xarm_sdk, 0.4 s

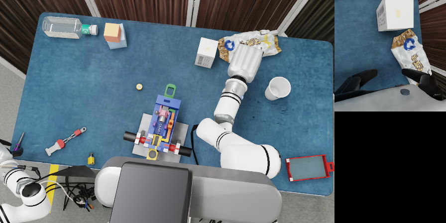R 598 -196 168, 32 7 -95, 93 -19 30, 39, tips -10 69 130, -9 130 136, -15 88 81, -33 87 76, -52 92 73. L 233 501 71, 34 -12 -93, 27 96 -3, 34, tips -7 70 138, -6 126 145, 6 89 89, 23 90 84, 42 97 82. Camera 197 -20 1105, 21 3 -98, 13 -99 0
right.set_servo_cartesian([597.9, -196.4, 167.8, 162.2, -6.9, 81.0])
right.set_gripper_position(324)
right.move_thumb(-9.8, 69.4, 130.1)
right.move_index(-8.7, 130.0, 136.1)
right.move_middle(-15.0, 88.0, 80.8)
right.move_ring(-32.8, 87.3, 75.8)
right.move_little(-51.9, 92.3, 72.8)
left.set_servo_cartesian([233.0, 500.9, 71.2, -178.4, 21.2, 164.8])
left.set_gripper_position(277)
left.move_thumb(-7.3, 70.2, 137.9)
left.move_index(-5.7, 125.7, 144.8)
left.move_middle(5.6, 88.9, 88.8)
left.move_ring(23.4, 89.9, 84.1)
left.move_little(41.9, 96.8, 81.7)

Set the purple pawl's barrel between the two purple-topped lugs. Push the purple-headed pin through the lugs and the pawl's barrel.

right.set_servo_cartesian([566.7, -239.2, 157.3, 163.2, -10.7, 67.0])
right.set_gripper_position(285)
right.move_thumb(-9.8, 70.4, 129.9)
right.move_index(-8.6, 129.1, 135.9)
right.move_ring(-32.8, 87.3, 75.9)
left.set_servo_cartesian([210.5, 526.4, 34.5, -180.0, 19.5, 169.0])
left.set_gripper_position(274)
left.move_thumb(-7.3, 70.7, 137.8)
left.move_index(-5.7, 125.3, 144.7)
